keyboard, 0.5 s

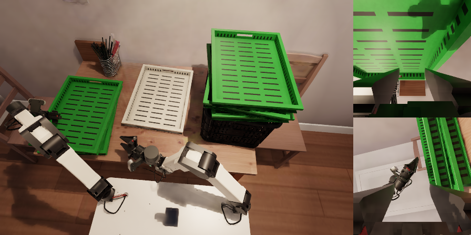R -243 870 425, -86 -2 52, -13 97 -18, 53. L -617 875 578, 8 73 67, -99 0 12, 44. Camera 1004, 1 84 54, 100 -2 0

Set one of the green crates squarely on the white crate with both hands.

R> a48 f20 s6 i6 q5 l3 x1 L> a33 f10 w9 k2 x1
